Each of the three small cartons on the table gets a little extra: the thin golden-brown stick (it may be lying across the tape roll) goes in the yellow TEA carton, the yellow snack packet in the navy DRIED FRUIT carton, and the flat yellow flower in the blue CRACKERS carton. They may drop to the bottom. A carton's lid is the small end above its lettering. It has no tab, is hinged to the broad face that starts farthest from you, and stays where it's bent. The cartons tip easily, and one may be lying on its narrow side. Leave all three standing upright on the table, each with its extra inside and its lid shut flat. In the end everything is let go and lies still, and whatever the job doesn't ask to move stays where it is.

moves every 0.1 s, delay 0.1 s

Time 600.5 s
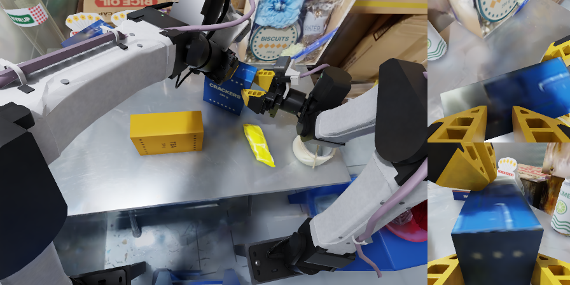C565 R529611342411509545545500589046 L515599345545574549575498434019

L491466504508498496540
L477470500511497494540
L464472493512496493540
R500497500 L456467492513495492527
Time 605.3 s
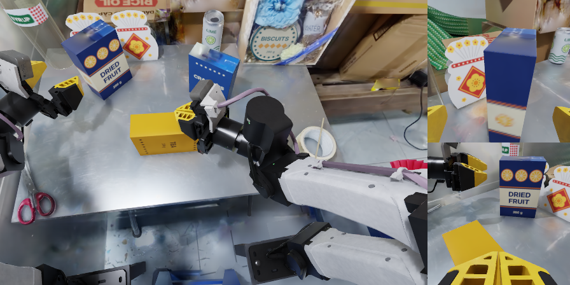C565 R484599313414517548549501587000 L423603338539510591592498461086

R473487509500513500500
R484493511500512500500
R488494511500511500500
R489494510500510500500
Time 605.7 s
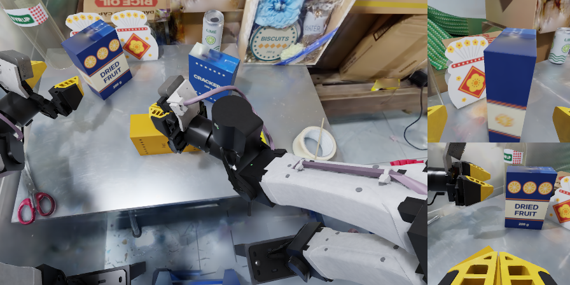C565 R475597313417518553554500584000 L423603338539510591592498461086

R488493507500508500500
R490494507500507500500
R493495507500507500500
R494494506500506500500
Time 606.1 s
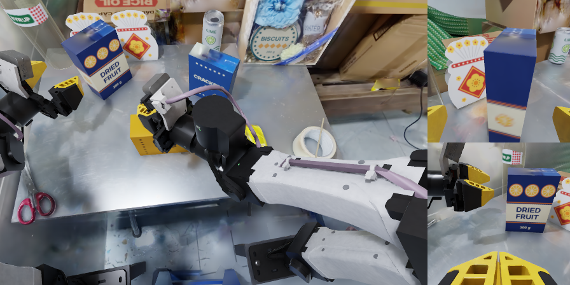C565 R470596313419519555556500583000 L423603338539510591592498461086

R495494506500506500500
R495494506501505501500
R495495506501505501500
R496496505500505501500
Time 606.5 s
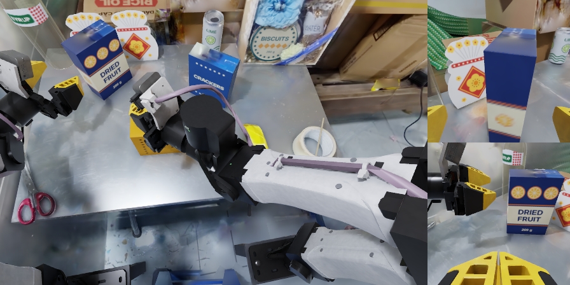C565 R467596313419520556557500582000 L423603338539510591592498461086

R498493505501504501500
R501492506501504501500
R503494506501504501500
R503495505501504501500
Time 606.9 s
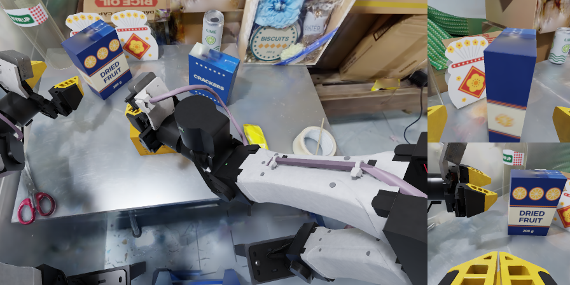C565 R466596313420520556557500582000 L423603338539510591592498461086

R503495505501504501500
R503495505501504501500
R502495504500503501500
R501495503
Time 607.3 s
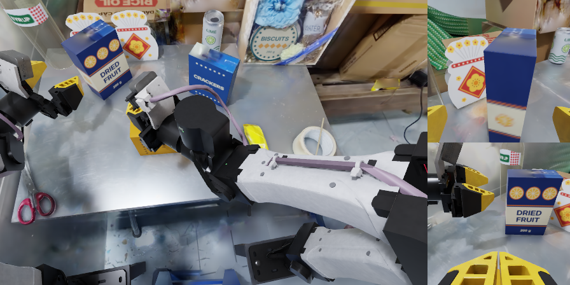C565 R466596314421520558559499580000 L423603338539510591592498461086

R501496501
R501497500
R500498499
R500497499
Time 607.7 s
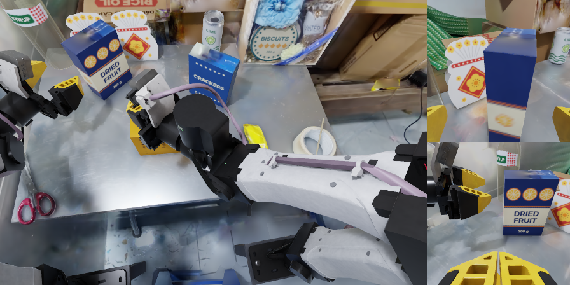C565 R466596314422520559560500580000 L423603338539510591592498461086

R500497499
R500497500
R500497500
R500497500
R500498500
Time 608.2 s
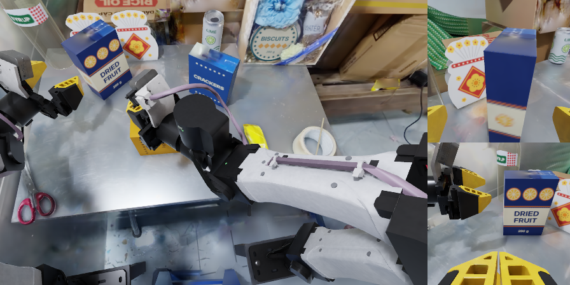C565 R466595314422519559560500580000 L423603338539510591592498461086

hold
hold
hold
L509503513501505500500
L517506525501511501500
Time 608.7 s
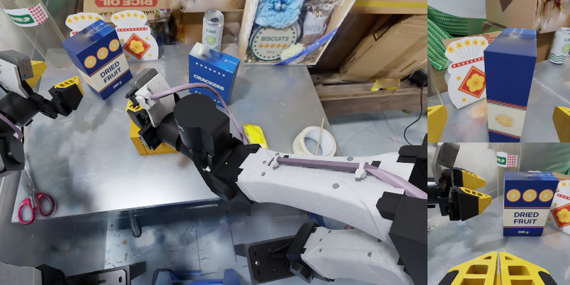C565 R466595314422519559560500580000 L423603339539510591592499461086

L521508527501513501500
L528506523500514501500
L529504520500514501500
L524502516500510501500
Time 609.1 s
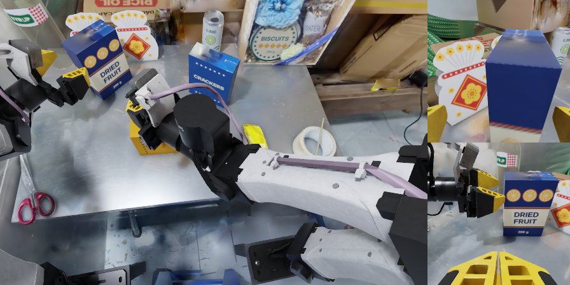C565 R466595314422519559560500580000 L426605349548509587587499452086

L520502511500507501500
L515503504499505500500
L512504501499504500500
L510504500499503500491
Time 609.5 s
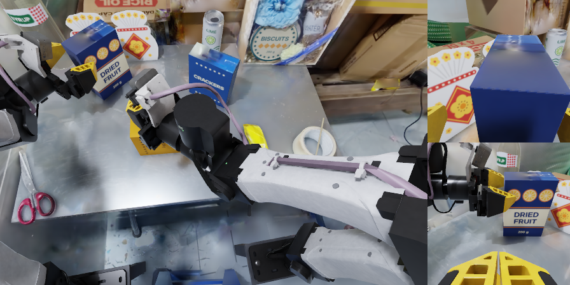C565 R466595314422519559560500580000 L429605352551508585586500449086

L509504499499503500491
L509503499499503500482
L510503499499503500482
L508503499499503500482
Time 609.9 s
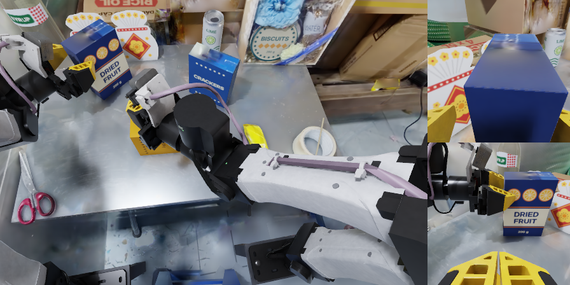C565 R466595314422519559560500580000 L430605352553508585585500447062

L504503500499502500482
L501502500500500501482
L500502500500500501482
L499501500500500500482
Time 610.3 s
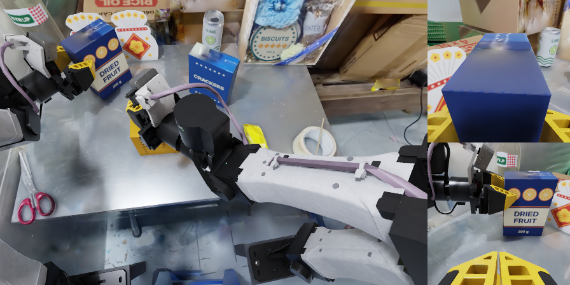C565 R466595314422519559560500580000 L432605352554509584584500446050

L499501500499499500491
L499501500499499500491
L499501500499499500491
hold
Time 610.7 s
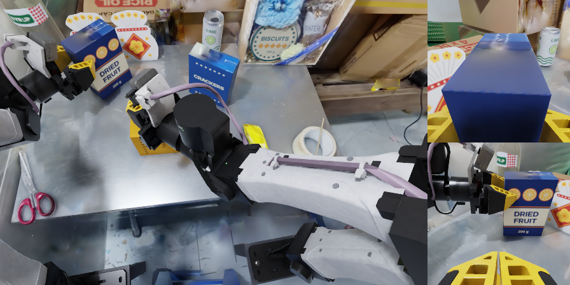C565 R466595314422519559560500580000 L432605352554509583584501445050

L500498499
L501494497
L504492489
L508491481
L514493468
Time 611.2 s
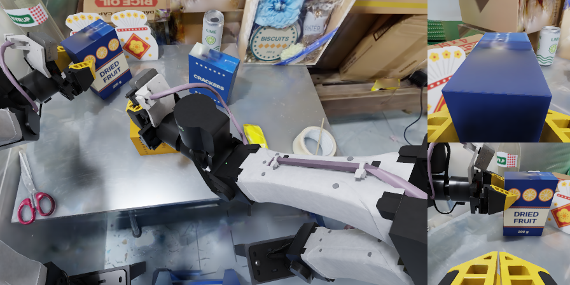C565 R466595314422519559560500580000 L432605351553510584584500446050

L518493459
L517493466
L519493465
L521493461
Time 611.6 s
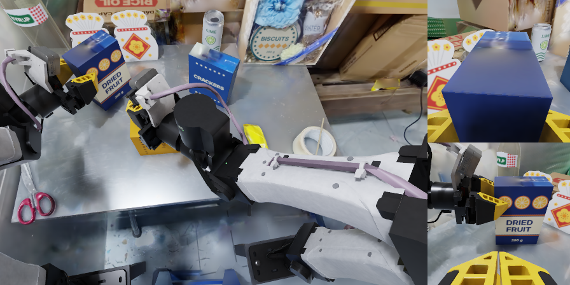C565 R466595314422519559560500580000 L436605341552511585585501448050

L520493462501502499490
L521493461501503498490
L520493461502502499490
L519493465501502498490
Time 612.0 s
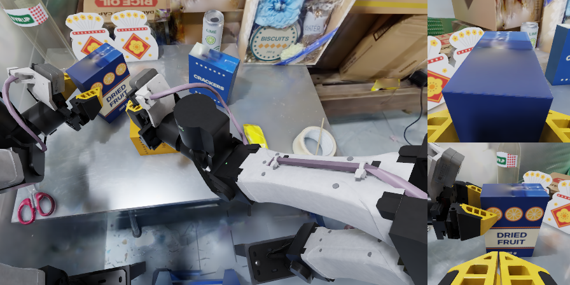C565 R466595314422519559560500580000 L441605329552511585585501448050

R496502502 L517493469
R493503505 L515492473
R492505506 L513492475
R491509506 L510494483
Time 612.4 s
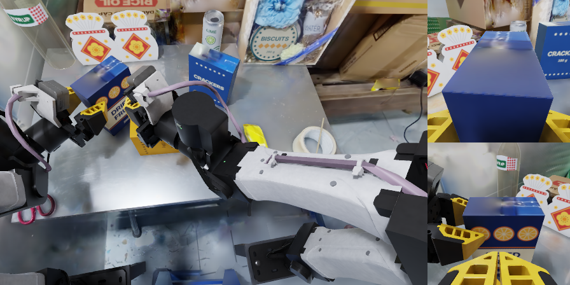C565 R465594315422518560560500580000 L445605322552511584585500447050

R491510506 L507495489
R491509506 L506496492
R494508504 L506496492
R495508503 L505497493
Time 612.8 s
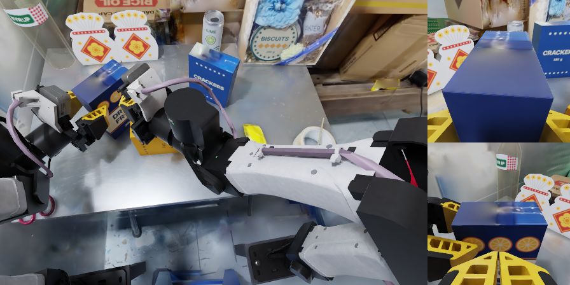C565 R462595317422518559560500580000 L445605321552511584585501447050

R494508504 L505499493
R493509505 L505500494
R493510505 L505501494
R495508503 L505501494
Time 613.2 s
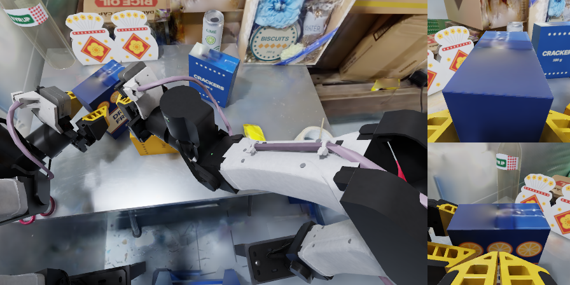C565 R461596319422518560560500580000 L445605321552510585585501447050

R497507501 L505501494
R498506500 L505501494
R499507500 L505501493
R499507500 L504501494
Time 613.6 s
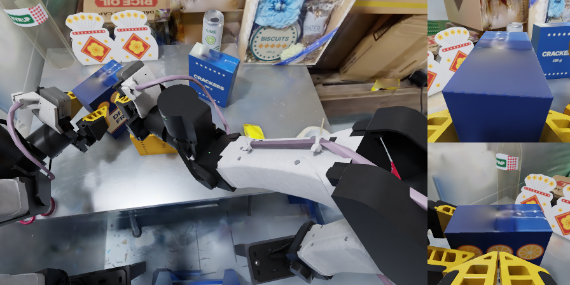C565 R460596319422518560560500580000 L445605320552509585585502447050

R499506500 L503501496
R499504500 L503501497
L503501497
L503501497
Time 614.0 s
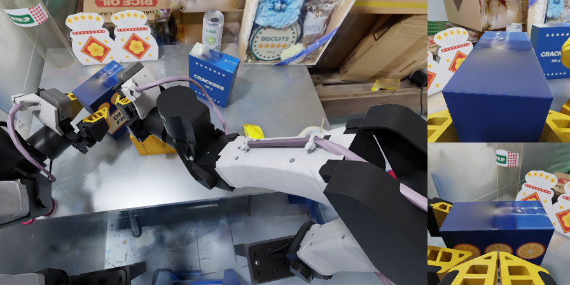C565 R460598319422519559560500580000 L446605320553509585585501447050

L502501498
L502501498
L502501498
L502501498
L502501498
R493500504503499502500 L502500498
R486502508505498504500 L501500499
R481504511503498502500 L501500499
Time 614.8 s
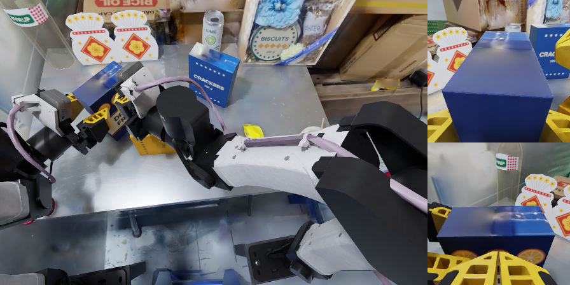C565 R458596321421514560561500580000 L446605319553509584585500447050

R482506511
R487500507
R492500503 L502501499501502502490
R495501500 L505501497502504504490
